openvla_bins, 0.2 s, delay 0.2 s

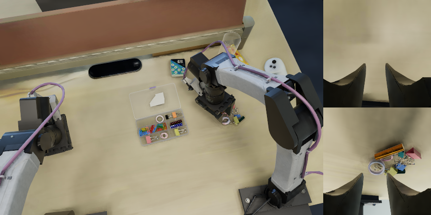R 210 28 886, 18 45 87, 71 -67 20, 37. L -294 111 776, -11 0 99, 97 -24 10, 30. Camera 868, 0 -38 -92

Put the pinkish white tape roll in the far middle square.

128 129 132 129 129 129 106 128 128 128 128 128 128 88
